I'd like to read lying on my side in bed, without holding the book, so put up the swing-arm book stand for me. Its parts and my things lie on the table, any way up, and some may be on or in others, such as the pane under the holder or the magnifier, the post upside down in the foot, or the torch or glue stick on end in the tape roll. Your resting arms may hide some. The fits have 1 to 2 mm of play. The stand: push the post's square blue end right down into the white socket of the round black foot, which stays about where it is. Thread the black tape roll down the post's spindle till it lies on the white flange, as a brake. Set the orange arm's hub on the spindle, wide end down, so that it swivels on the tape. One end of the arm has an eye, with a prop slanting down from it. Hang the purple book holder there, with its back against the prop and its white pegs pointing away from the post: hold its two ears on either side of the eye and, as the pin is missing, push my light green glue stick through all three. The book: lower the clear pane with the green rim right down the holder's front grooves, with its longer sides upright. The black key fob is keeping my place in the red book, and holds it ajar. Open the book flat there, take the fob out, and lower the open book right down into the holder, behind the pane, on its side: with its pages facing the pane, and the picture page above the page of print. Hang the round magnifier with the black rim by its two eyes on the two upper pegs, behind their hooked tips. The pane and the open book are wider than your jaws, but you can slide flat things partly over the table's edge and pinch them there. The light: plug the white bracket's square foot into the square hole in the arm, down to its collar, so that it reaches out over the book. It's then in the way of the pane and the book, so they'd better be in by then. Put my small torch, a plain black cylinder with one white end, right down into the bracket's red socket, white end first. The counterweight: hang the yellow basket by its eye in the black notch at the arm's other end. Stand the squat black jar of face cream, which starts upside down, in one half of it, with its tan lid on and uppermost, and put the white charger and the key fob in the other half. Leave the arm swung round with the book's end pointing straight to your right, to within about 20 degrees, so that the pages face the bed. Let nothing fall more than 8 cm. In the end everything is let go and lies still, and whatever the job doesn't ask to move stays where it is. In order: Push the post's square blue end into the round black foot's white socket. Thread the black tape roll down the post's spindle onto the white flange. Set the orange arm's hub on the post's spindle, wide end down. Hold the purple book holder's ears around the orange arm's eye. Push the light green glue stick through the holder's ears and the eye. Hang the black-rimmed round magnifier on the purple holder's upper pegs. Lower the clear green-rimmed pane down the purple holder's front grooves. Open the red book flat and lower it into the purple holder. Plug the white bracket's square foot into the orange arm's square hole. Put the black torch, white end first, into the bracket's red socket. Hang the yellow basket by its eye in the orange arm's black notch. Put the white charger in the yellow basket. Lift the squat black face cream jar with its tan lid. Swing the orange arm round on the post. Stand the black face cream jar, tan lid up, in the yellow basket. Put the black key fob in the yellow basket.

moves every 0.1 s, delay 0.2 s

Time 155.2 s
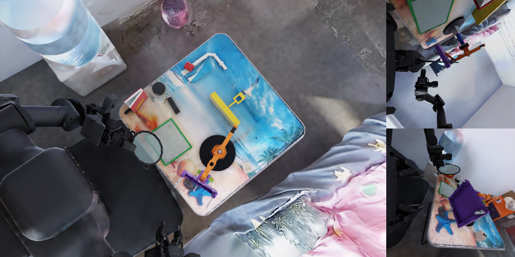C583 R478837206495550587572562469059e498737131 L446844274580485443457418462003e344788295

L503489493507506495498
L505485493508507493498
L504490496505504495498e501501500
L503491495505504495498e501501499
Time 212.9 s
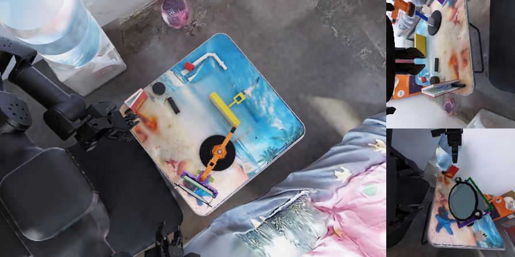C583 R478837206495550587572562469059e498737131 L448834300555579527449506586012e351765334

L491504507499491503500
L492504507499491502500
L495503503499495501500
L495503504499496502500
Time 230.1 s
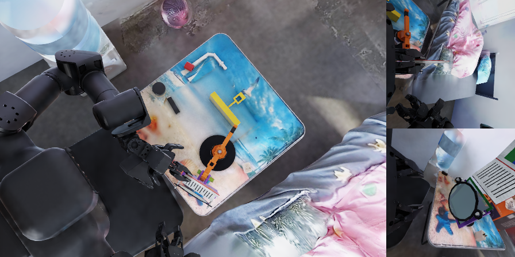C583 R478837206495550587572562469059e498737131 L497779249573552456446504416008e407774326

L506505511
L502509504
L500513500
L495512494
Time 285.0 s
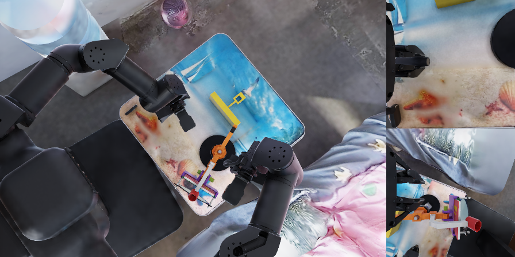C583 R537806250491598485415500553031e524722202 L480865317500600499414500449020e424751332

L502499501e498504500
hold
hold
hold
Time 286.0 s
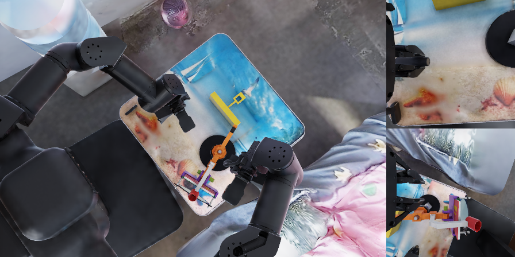C583 R537806250491598485415500553031e524722202 L481863314502600496414500450020e422750333

L505489488496501496490
L505489488496501496490
L503492493498501497490
L503492492498501497490
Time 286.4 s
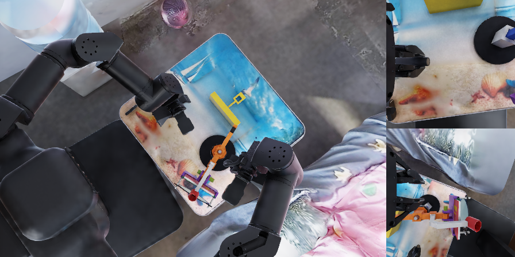C583 R537806250491598485415500553031e524722202 L482859309507599490413501451020e420749335

L504490490497501497490
L505489489496501497490
L505488490496501496490
L504489490497500496490e491501505
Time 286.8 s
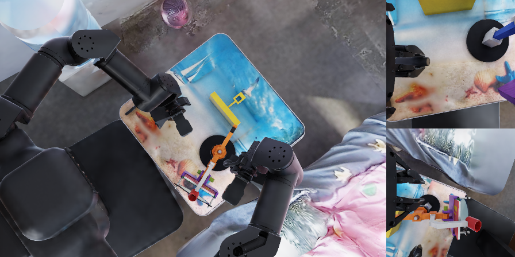C583 R537806250491598485415500553031e524722202 L484856305511598485412503452020e418748337

L504489489497501496490
L503489486496501496490
L502492491497501497490
L502492491497501498490
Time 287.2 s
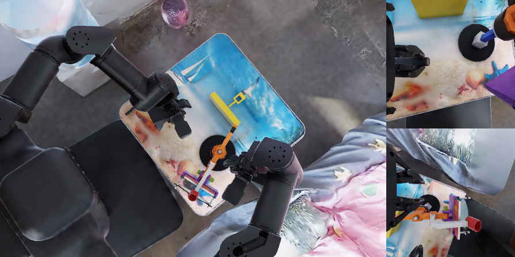C583 R537806250491598485415500553031e524722202 L485852301516597481412505452020e416748339

L502490490496501497490
L503488489496501496490
L503488490497501496490
L504488489497501497490
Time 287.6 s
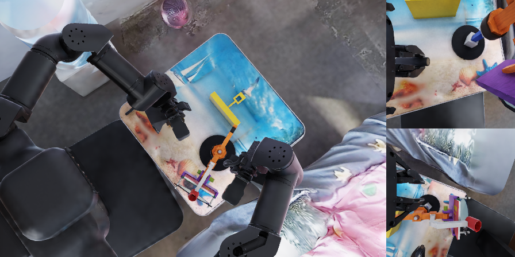C583 R537806250491598485415500553031e524722202 L485849297519595476412506453020e413747340

L504488489496501497490
L504487489496501496490
L503490492497500497490
L503490492497501497490
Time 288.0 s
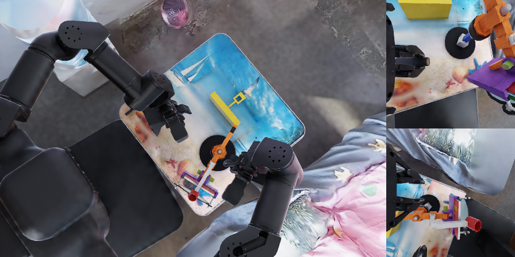C583 R537806250491598485415500553031e524722202 L486844293523593471411507454020e412746341

L503489491497501496490
L502488490497501496490
L503488489497501497490
L503488489497501497490
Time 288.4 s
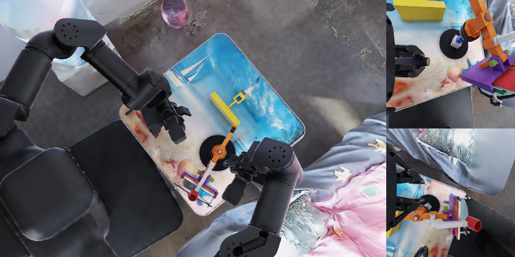C583 R537806250491598485415500553031e524722202 L487841289526591467411509455020e409746342

L503487490496501496490e493503502
L503487490496501496490e492503502
L501491491497501497490
L501491490497501497490
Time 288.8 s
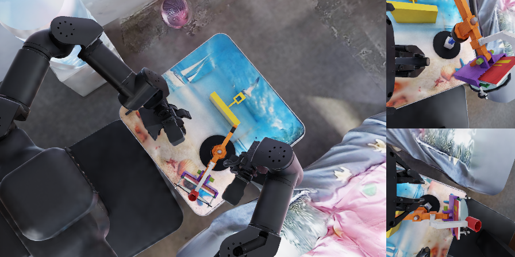C583 R537806250491598485415500553031e524722202 L488836286530588462411511455020e407746343

L502490490497501497490
L502489489497501497490
L502488489497501497490
L501488489496501497490
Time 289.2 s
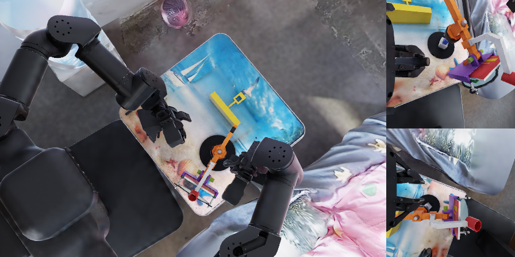C583 R537806250491598485415500553031e524722202 L489831281533584458411513456020e405746344

L501488489496501496490
L501489489496500496490
L501492491497500498490
L501491491497501498490
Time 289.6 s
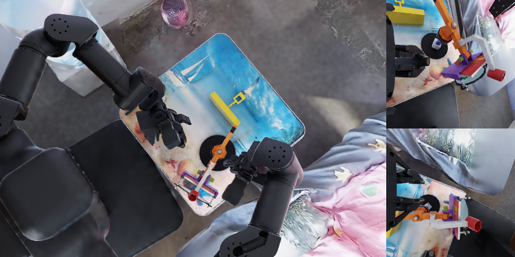C583 R537806250491598485415500553031e524722202 L489827277537580453411515456020e404746345

L502489490497501497490
L501488489497501496490
L501489489497501496490
L501489489496501497490
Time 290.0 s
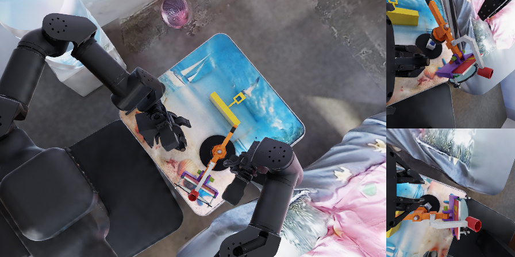C583 R537806250491598485415500553031e524722202 L490824274539577450411517457020e403747345

L502488489496501497490
L502488489497501497490
L501491491497501497490e496506499
L500491491497501497490e495506499
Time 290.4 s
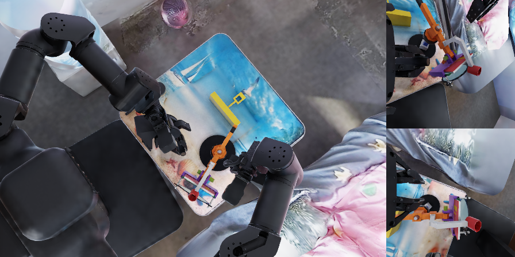C583 R537806250491598485415500553031e524722202 L490819270541573446411518457020e402747345

L500490490497501497490
L502488488497501497490
L502489489496501497490
L501488489496501496490
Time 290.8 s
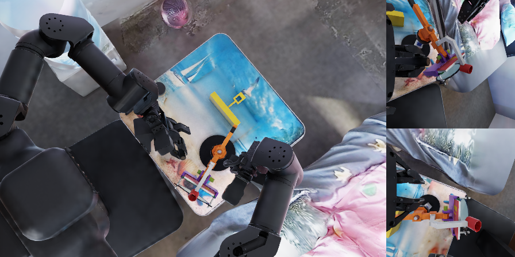C583 R537806250491598485415500553031e524722202 L491815266543569443412520458020e401748345

L501489489497501496490
L501489489497501497490
L501491491497501497490
L501490490497501497490
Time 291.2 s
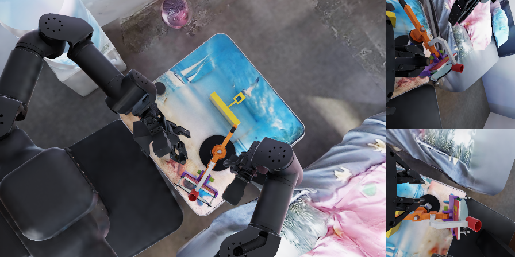C583 R537806250491598485415500553031e524722202 L491811262546565439412522458020e400749345

L501490489497501497490
L501488488496501497490
L501489488496501497490
L501489488496501496490
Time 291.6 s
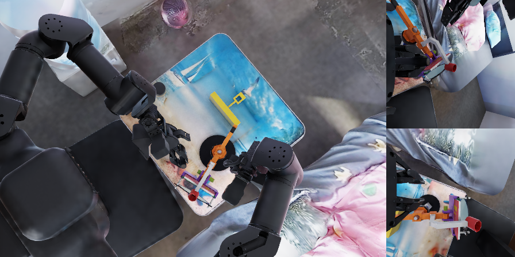C583 R537806250491598485415500553031e524722202 L492807258547560435412524458020e400750345

L501489487497502496490
L501489488497502497490
L501490490497501497490e499507498
L501491490497501497490e498508497
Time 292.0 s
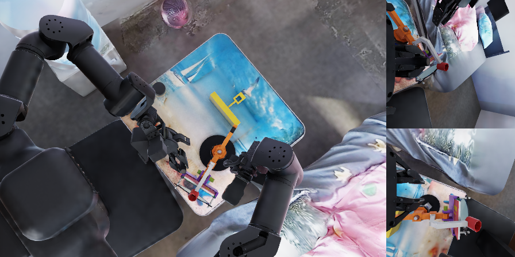C583 R537806250491598485415500553031e524722202 L492803253549554431413527459020e400751344

L500491488497501497490
L501490487496501496490
L501489486496502496490
L501490487497502497490
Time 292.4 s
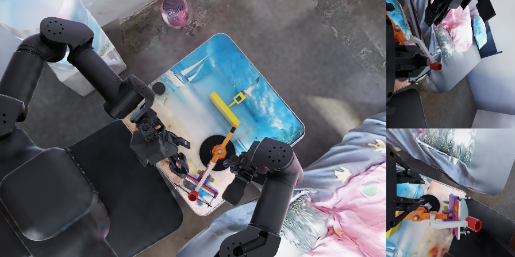C583 R537806250491598485415500553031e524722202 L493799250550549429414528459020e400753343

L502489488497501497490
L501490488496501496490
L500492489497501497490
L501494489497501497490
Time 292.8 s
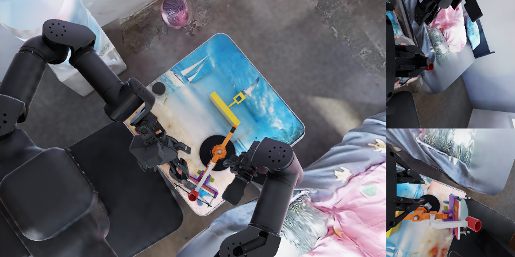C583 R537806250491598485415500553031e524722202 L493795244551543425414531459020e401755342

L502492487497501497490
L502493486496501497490
L502493486496502496490
L502494486497502496490
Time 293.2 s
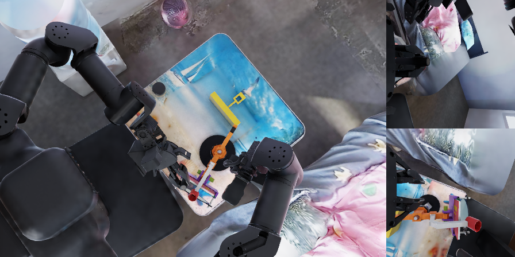C583 R537806250491598485415500553031e524722202 L494792239551537422415533459020e403757341

L501495487497501497490
L501495487497501497490
L501496490497501498490
L501500491498501498490e501510494
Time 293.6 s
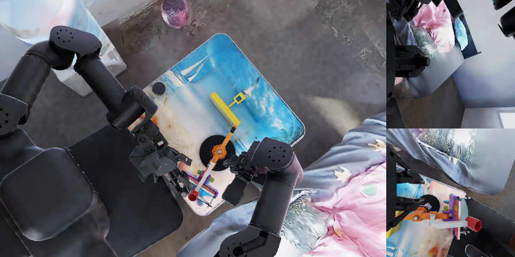C583 R537806250491598485415500553031e524722202 L494790235551532420416535459020e404759339

L501503491498501498490e501511493
L501502490
L502502492499501499490
L501502493499501498490
